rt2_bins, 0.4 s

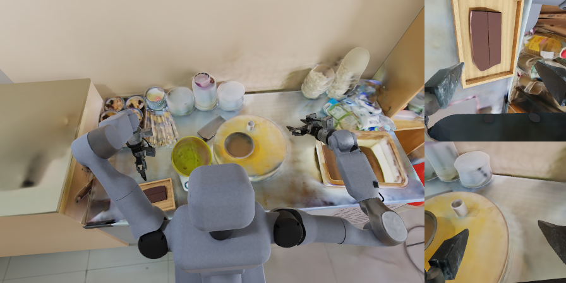R 540 -435 230, 74 34 -58, 41 -91 -1, 88. L 341 332 166, -46 -9 -88, -87 -16 47, 87. Camera -161 25 1273, 51 -2 -86, -7 -100 -1

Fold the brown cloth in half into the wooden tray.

0 128 128 128 128 128 128 0 128 128 128 128 128 128 0
